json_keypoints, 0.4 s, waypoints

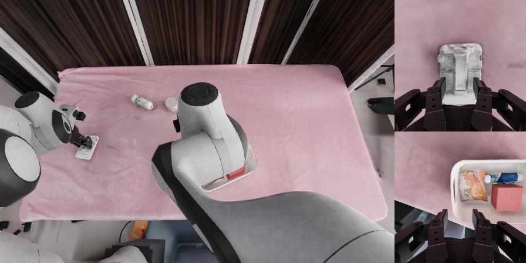R 328 -6 217, -13 2 -99, 39 -92 -7, 38. L 450 497 36, -7 2 -100, -19 -98 0, 42. Camera 154 -23 866, 40 4 -92, 1 -100 -3
{"right": {"points": [343.6, -8.7, 335.8, 317.0, 20.4, 218.8, 339.7, -32.9, 214.8]}, "left": {"points": [458.5, 494.7, 155.3, 444.1, 466.4, 35.5, 456.1, 527.2, 35.8]}}

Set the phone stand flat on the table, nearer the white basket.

{"right": {"points": [343.6, -8.7, 335.8, 316.9, 20.6, 218.8, 339.8, -33.0, 214.8]}, "left": {"points": [458.6, 494.9, 155.7, 448.0, 486.2, 35.9, 452.4, 507.7, 36.0]}}
